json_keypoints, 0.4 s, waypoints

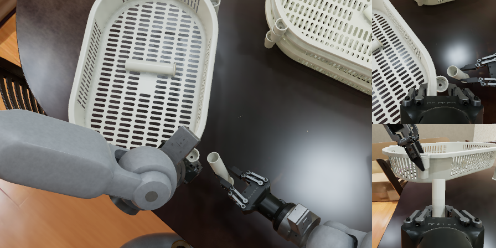R 320 -88 120, 55 74 -38, 78 -62 -7, 26. L 338 -15 198, 29 -23 -93, -65 -76 -1, 42. Camera 171 -17 1194, 23 1 -97, 6 -100 0
{"right": {"points": [254.2, -176.6, 166.4, 302.1, -73.3, 122.0, 338.3, -101.8, 118.8]}, "left": {"points": [303.4, 13.1, 309.7, 318.3, -38.3, 197.9, 358.6, 9.3, 198.7]}}

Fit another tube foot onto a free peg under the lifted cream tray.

{"right": {"points": [249.4, -164.7, 145.3, 306.8, -66.2, 106.6, 323.1, -77.8, 106.3]}, "left": {"points": [306.7, 1.3, 314.2, 338.9, -31.6, 202.9, 350.6, -15.5, 203.3]}}
